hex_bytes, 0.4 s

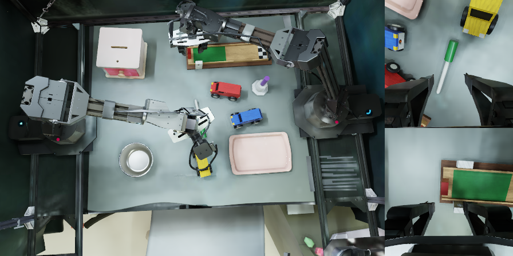R -1 940 448, -1 100 0, 99 1 13, 42. L 15 942 183, 21 97 13, -84 25 -48, 46. Camera 1029, 0 98 18, 100 0 0

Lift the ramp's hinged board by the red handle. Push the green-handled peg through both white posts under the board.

85E7CF8DB7D47EF8564D898F7F092C5F05ECB0E396
